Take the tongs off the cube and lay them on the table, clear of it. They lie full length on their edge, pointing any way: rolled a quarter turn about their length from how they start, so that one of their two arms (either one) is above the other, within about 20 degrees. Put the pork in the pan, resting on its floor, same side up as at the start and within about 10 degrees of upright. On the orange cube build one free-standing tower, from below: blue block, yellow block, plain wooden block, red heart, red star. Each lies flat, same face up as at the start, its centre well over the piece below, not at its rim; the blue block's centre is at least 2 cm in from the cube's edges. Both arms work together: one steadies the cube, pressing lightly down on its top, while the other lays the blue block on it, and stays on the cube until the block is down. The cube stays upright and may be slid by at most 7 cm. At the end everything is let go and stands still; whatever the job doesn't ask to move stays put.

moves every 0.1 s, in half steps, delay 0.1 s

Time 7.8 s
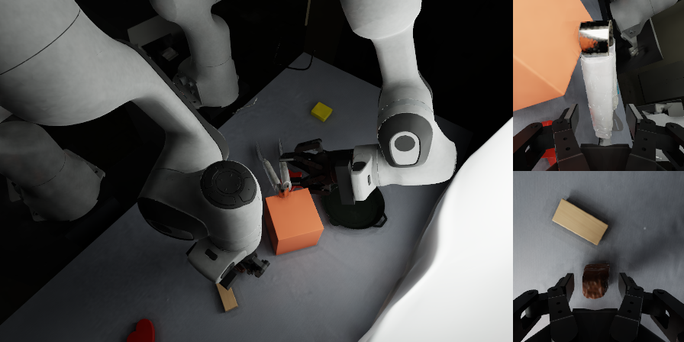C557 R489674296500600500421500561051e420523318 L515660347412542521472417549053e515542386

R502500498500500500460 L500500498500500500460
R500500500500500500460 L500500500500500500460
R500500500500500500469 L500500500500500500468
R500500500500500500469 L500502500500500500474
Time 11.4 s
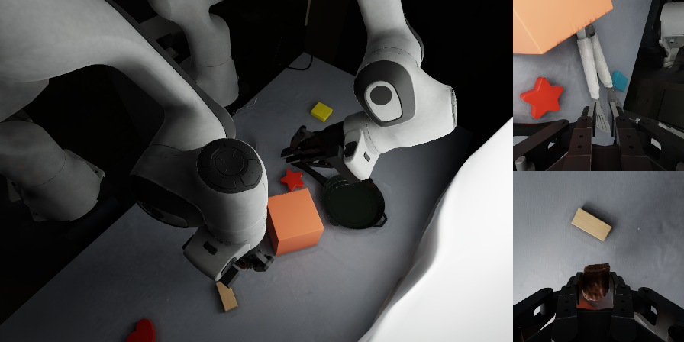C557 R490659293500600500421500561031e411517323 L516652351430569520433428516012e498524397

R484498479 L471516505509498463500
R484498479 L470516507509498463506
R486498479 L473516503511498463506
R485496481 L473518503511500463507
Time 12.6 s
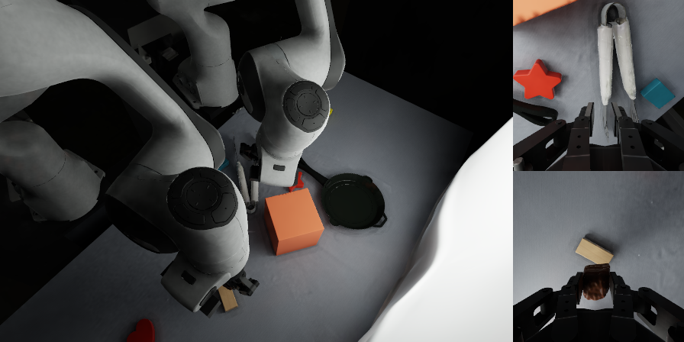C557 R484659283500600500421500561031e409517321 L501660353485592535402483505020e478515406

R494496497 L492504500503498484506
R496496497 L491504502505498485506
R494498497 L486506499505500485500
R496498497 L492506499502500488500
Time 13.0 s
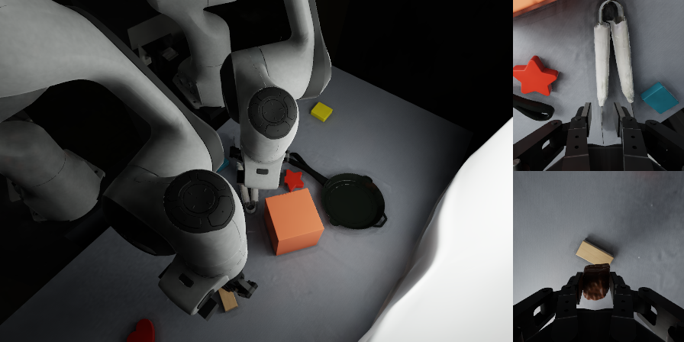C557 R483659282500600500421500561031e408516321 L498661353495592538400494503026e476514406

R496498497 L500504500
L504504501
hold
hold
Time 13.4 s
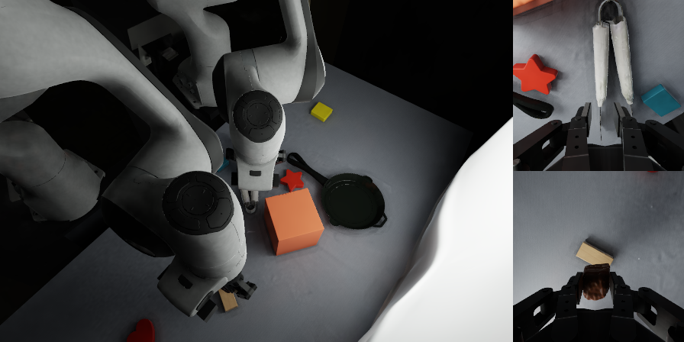C557 R483659282500600500421500561031e408516321 L498661353499592539400497503026e476514405

hold
L500504500494500501500
L500504502486498501500
L499504506481498503500
L499502508484498501500
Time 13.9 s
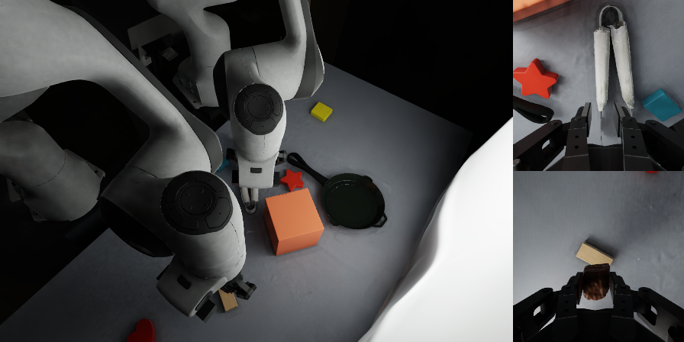C557 R483659282500600500421500561031e408516321 L498662353498594533400497503026e475514407

L498502502492498500500
hold
hold
hold
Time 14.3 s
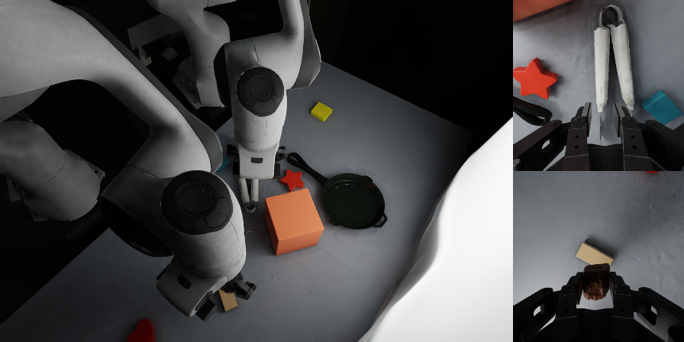C557 R483658282500600500421500561031e408516321 L498663354498596527400497502026e475513410

hold
hold
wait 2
L499518508
L499538514
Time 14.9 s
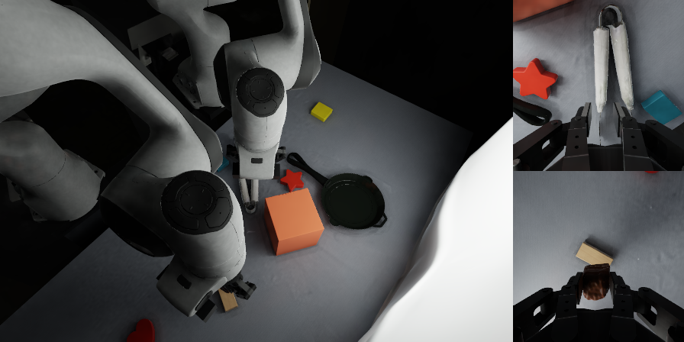C557 R483658282500600500421500561031e408516321 L498663354498596528400497502026e475513409

L499550516
L501546514
L502532509
L502526509
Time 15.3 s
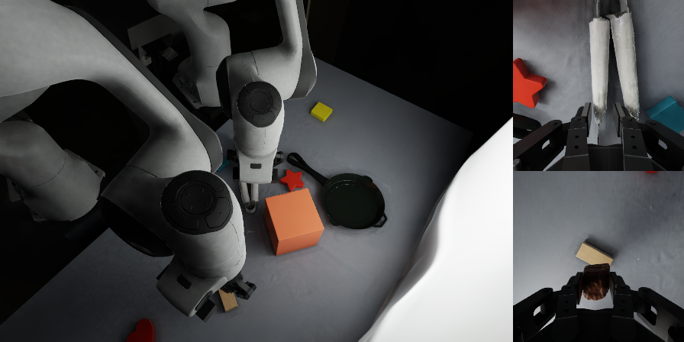C557 R483658282500600500421500561031e408516321 L497671357497596528400496502026e477515403

L503516505498500500474
L504506503498500500474
L502500500498500500477
L502500500500502500484
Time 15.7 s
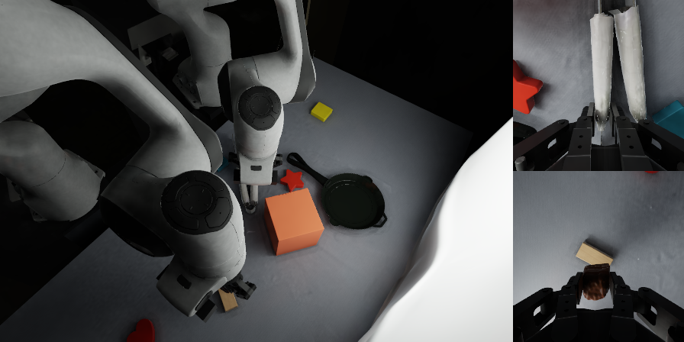C557 R483658282500600500421500561031e408516321 L497674357497596527400496502016e479517400

L502500500500502500485
L502500502500500498485
L502478500
L500456500
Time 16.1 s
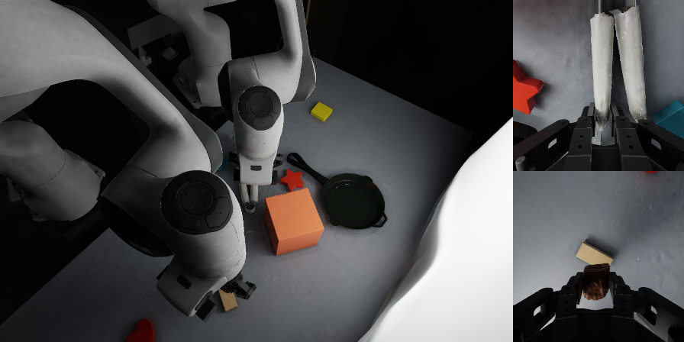C557 R483658282500600500421500561031e408516321 L497674357498596527400497503015e478516402

L502434500496500499490
L500432500494498501490
L504436503492498500490
L508436500492498499490
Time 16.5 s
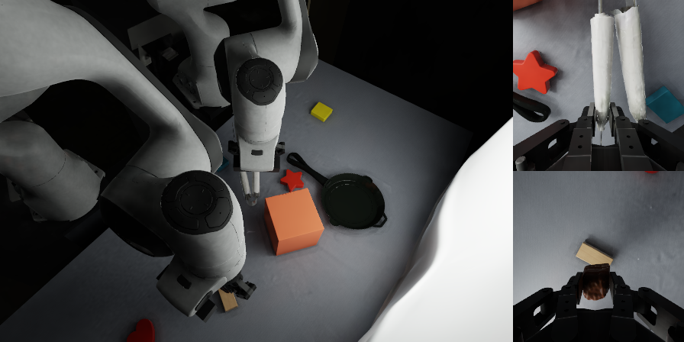C557 R483658282500600500421500561031e408516321 L498662357498597524400498502015e473512415

L517444495482494497490
L524456492472490495490
L532486494467488494490
L532508494465490493490
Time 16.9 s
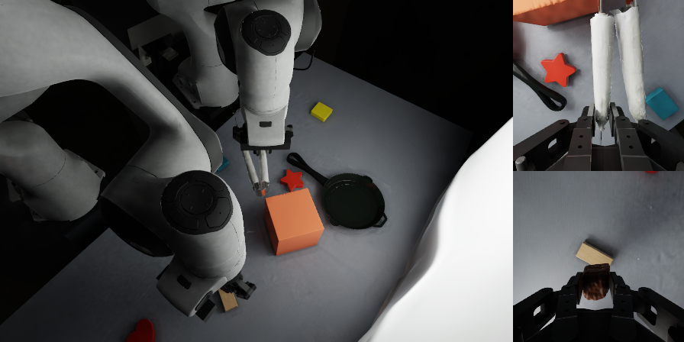C557 R483658282500600500421500561031e408516321 L503651355501600509400501496015e468510429

L531526488465490493490
L531528488467490494490
L518520493480494496490
L509520494488496498490
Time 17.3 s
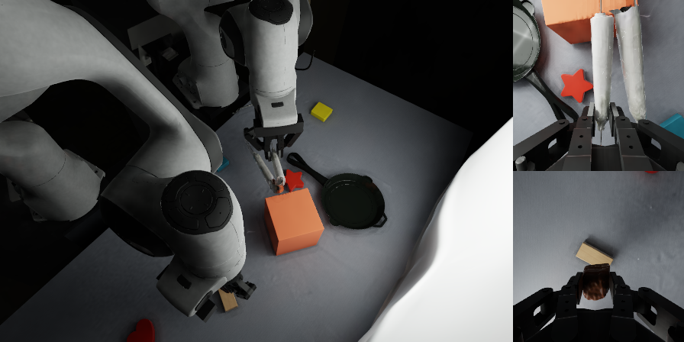C557 R483658282500600500421500561031e408516321 L509655354506599486401504488015e470510429

L506518491492498499490
L511524494491498496490
L508520500494498499490
L502512498
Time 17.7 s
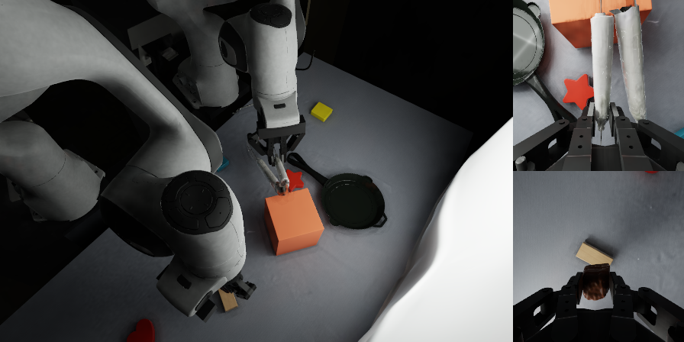C557 R483658282500600500421500561031e408516321 L511659353508598480401505485015e474511423

L498512498
L501514496
L503512496
L502510498
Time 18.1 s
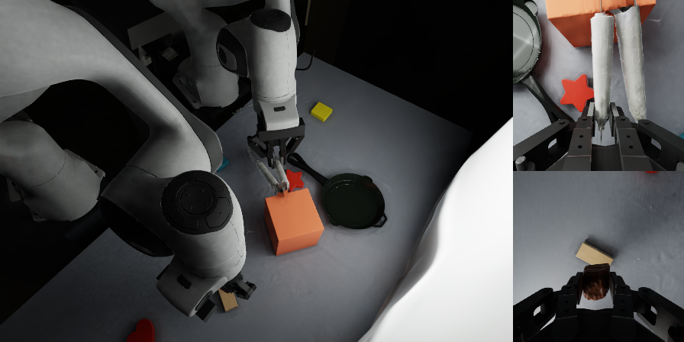C557 R483658282500600500421500561031e408516321 L511661352508597479401505485015e476511420

L502508498
L500508498
L500504498
hold
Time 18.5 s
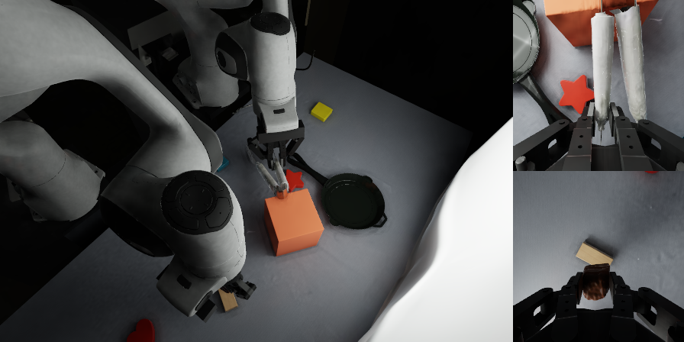C557 R483658282500600500421500561031e408516321 L511663352508597479401505485015e478512417

hold
hold
L502502500500500498514
L502500500500500498511
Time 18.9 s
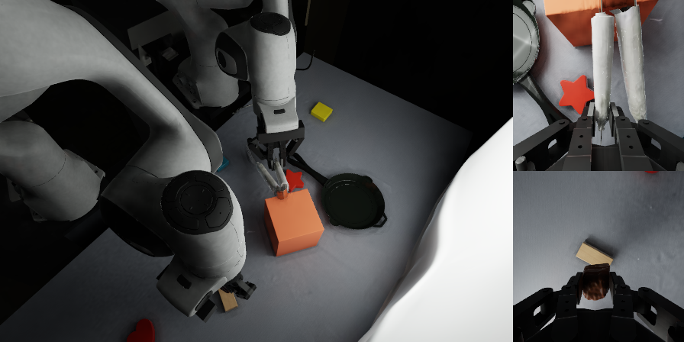C557 R483658282500600500421500561031e408516321 L511663352508597479401505485015e478512417

L502500500500500500511
hold
L496476497
L496454497
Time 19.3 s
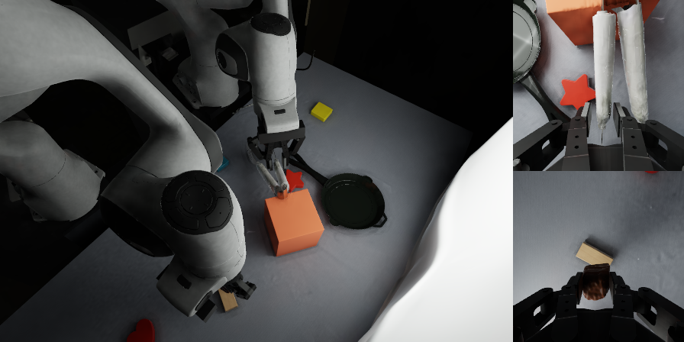C557 R483658282500600500421500561031e408516321 L511663352508597479401505485026e477512419

L502434500499502504500e453488599
L506422503500506508500e454492615
L510446500498512520500
L511482494496518532500
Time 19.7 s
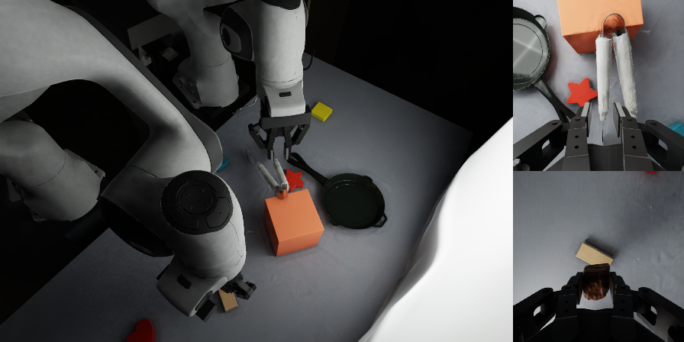C557 R483658282500600500421500561031e408516321 L511650352502597478401500488026e472510433

L522500490495518536505
L523492488498518534505
L521490488496518534506
L520496492496518532500
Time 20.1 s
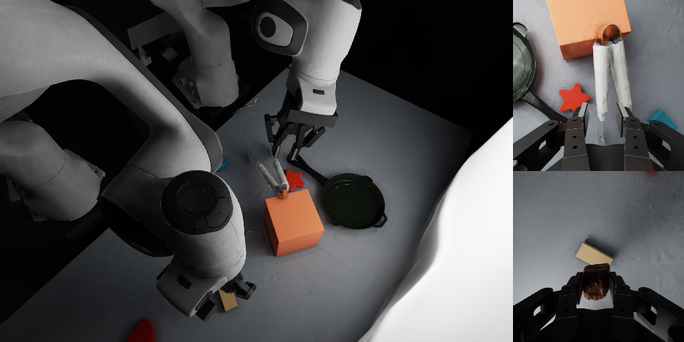C557 R483658282500600500421500561031e408516321 L515649350476594476403475501032e479511434

L522496492496518534500
L520494490498520534500
L523492488496520534505
L522494490498518532505
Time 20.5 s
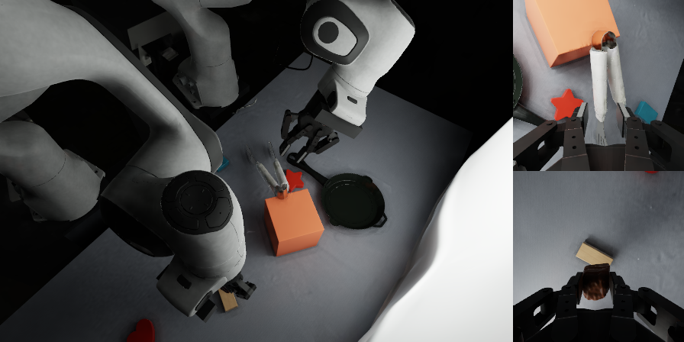C557 R483658282500600500421500561031e408516321 L518647349451585479413453515034e483513418

L522494492496518534506
L524492492496518534500
L524494492496518534500
L522494492498518532500
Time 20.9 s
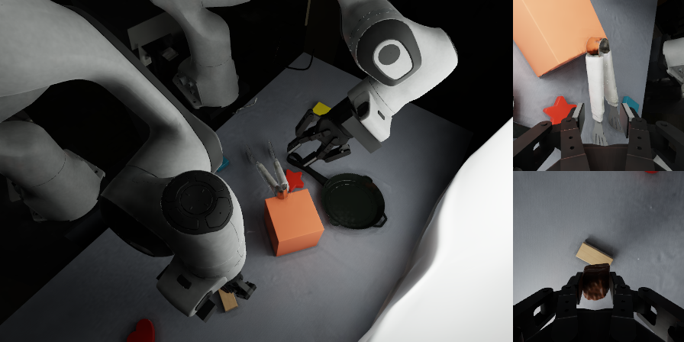C557 R483658282500600500421500561031e408516321 L522646348430569485429435528041e487521395

L520494492498518534505
L520496492498518534505
L518504491498518534506
L516508491496518532500
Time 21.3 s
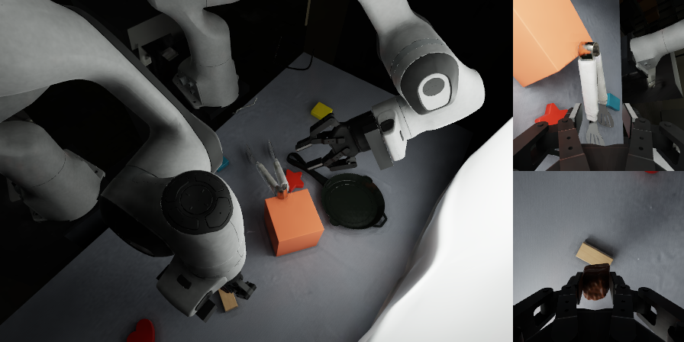C557 R483658282500600500421500561031e408516321 L525645346414550494451421537046e497534381

L504518491497514526500
L497526493499510518500
L491526496499508514500
L494514497500504508500
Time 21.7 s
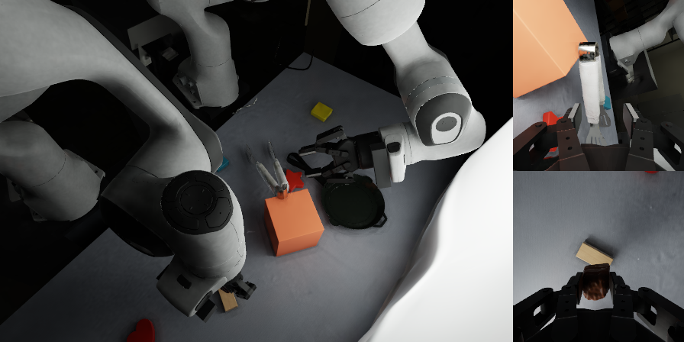C557 R483658282500600500421500561031e408516321 L525650345406535502469415543048e506547374

L498512500
L496510501
L492512500
L490514500
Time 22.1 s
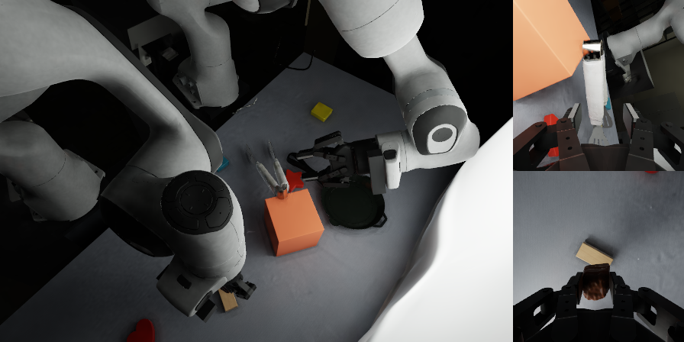C557 R483658282500600500421500561031e408516321 L524652344405532503472414543048e507550372

L492514500
L494514501
L496512499
L498506500
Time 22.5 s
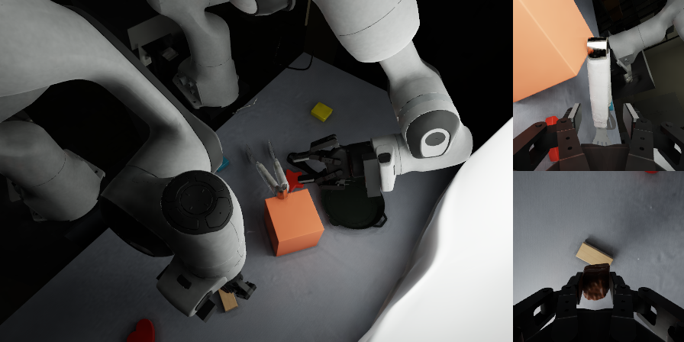C557 R483658282500600500421500561031e408516321 L522655344405532503472414543048e507550372

hold
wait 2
Le518488522
Le537478544
L502498502e549474562
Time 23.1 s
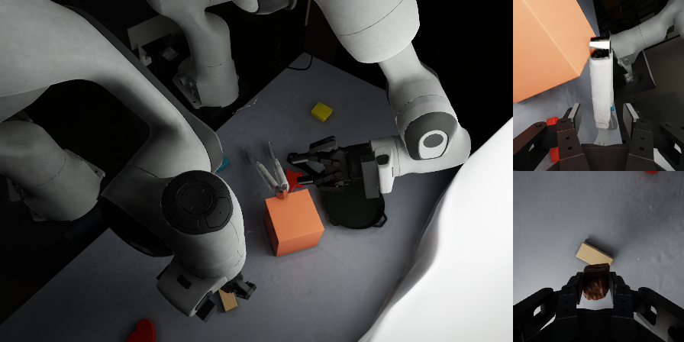C557 R483658282500600500421500561031e408516321 L522656344405533503472414543048e509550374

L503496505e549478564
Le547484564
L499502494
L507494497
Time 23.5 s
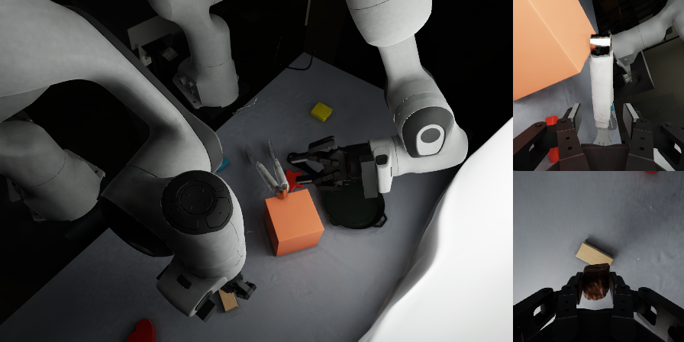C557 R483658282500600500421500561031e408516321 L521656344405531503473414543048e516547382

L506492499
L498494498
hold
hold
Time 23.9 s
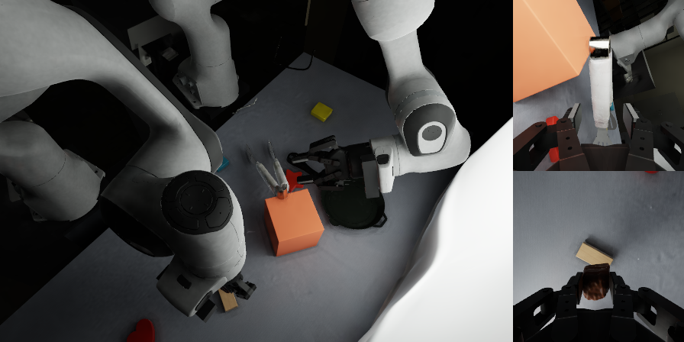C557 R483658282500600500421500561031e408516321 L522655344405532503472414543048e518546385

hold
hold
hold
hold
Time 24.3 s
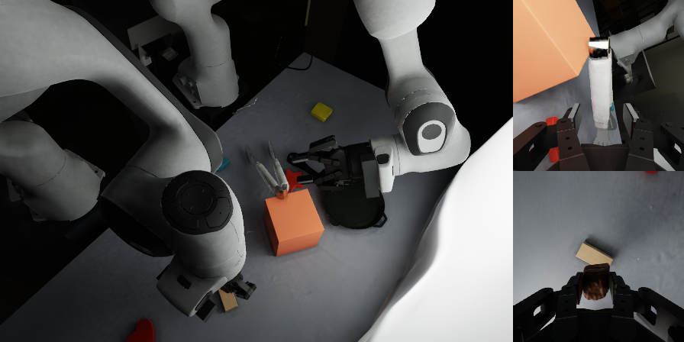C557 R483658282500600500421500561031e408516321 L522655344405532503472414543048e518545386

hold
hold
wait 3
R507494505 L484506499
R516490511 L468512498
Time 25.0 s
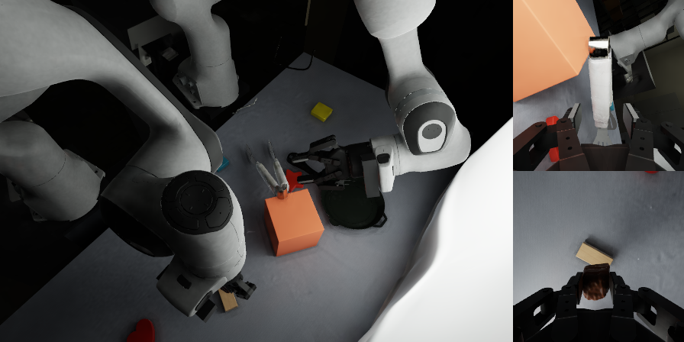C557 R483658282500600500421500561031e408516322 L522655344405532503472414543048e518545386

R525482519 L458516498
R528480522 L460516497498498500500
R529478520 L472510499
R529478520 L476508499
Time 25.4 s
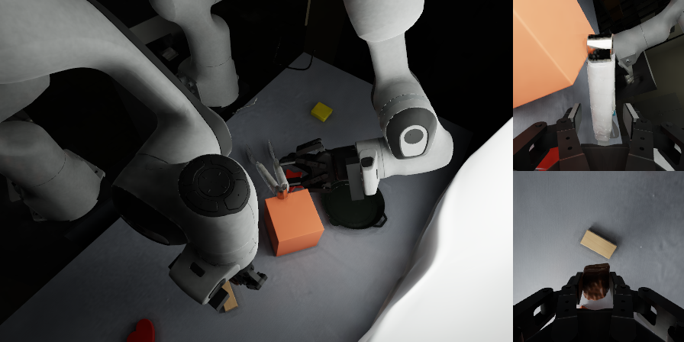C557 R488655285500600500421500561031e408516323 L514658344405532503472414543048e516544385

R527480519 L486504499500498500460
R527480521 L493502497500498500460
R528480522 L500502498500500500460
R531480520 L502500498500500500464
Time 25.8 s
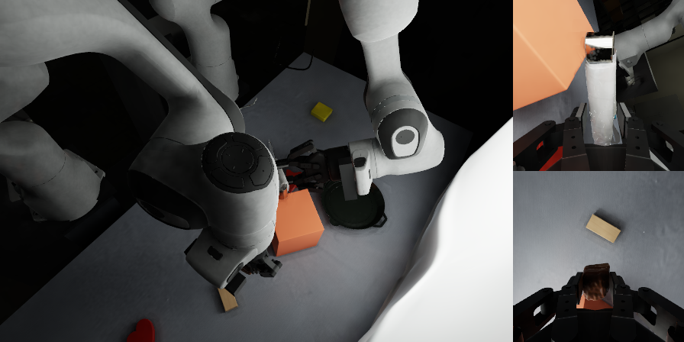C557 R494651289500600500421500561031e409516324 L511659344405532502472414543031e515543385

R531480520 L502500498500500500473
R528484522 L502500500500500500475
R530488522 L502478500500498498475
R532490522 L504456501502498498475
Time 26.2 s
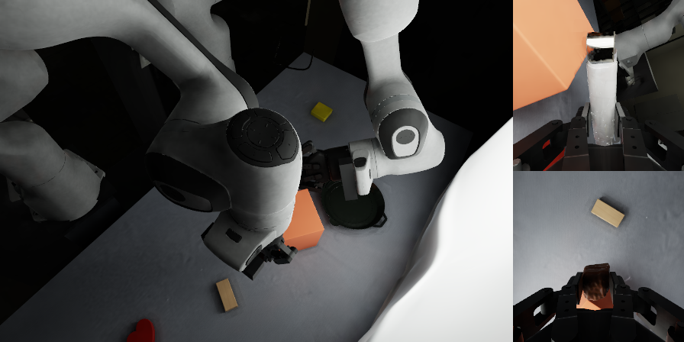C557 R500647294500600500421500561031e409516326 L512658344405532502471414543025e515542386

R535494521 L519446510513490494490
R535494521 L531456518524482492490
R534496523 L538478525528476491490
R534498523 L536488523528476491490
